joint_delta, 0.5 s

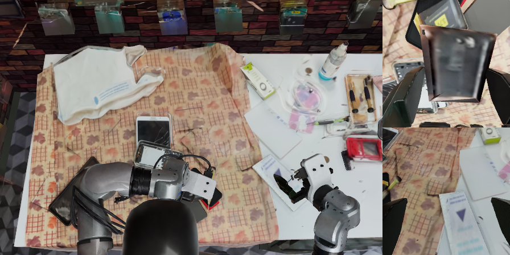R joints -5 -49 -50 -29 16 71 74, 242 -290 180, 72 37 -59, 41 -91 -8, 82. L joints -106 25 -84 -13 -39 75 -47, 237 -17 88, 5 -6 -100, -93 35 -7, 62. Camera -5 -28 1027, 40 -2 -92, -4 -100 0

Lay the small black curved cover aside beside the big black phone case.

L577870498278477496507460
